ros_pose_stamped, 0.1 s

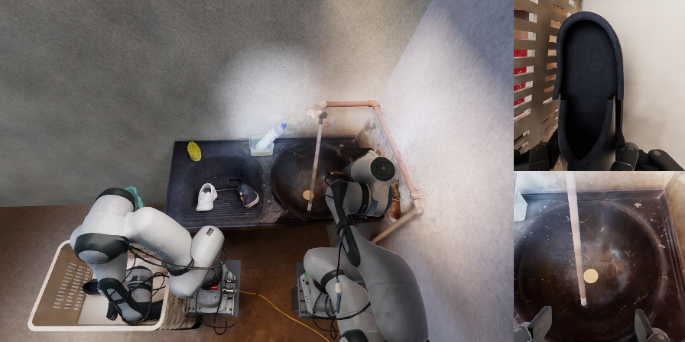R 348 -302 261, 46 0 -89, 0 -100 0, 89. L -147 540 -156, -23 -15 -96, 94 23 -26, 59. Camera -184 33 1157, 52 2 -85, 3 -100 0
right_pose: {position: {x: 0.3476, y: -0.3019, z: 0.2609}, orientation: {x: 0.972, y: -0.001, z: 0.235, w: 0.000}}
right_gripper: {position: 0.0890}
left_pose: {position: {x: -0.1470, y: 0.5400, z: -0.1561}, orientation: {x: -0.605, y: -0.784, z: 0.130, w: 0.045}}
left_gripper: {position: 0.0588}

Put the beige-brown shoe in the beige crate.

right_gripper: {position: 0.0891}
left_pose: {position: {x: -0.1446, y: 0.5361, z: -0.1552}, orientation: {x: -0.606, y: -0.784, z: 0.126, w: 0.046}}
left_gripper: {position: 0.0194}
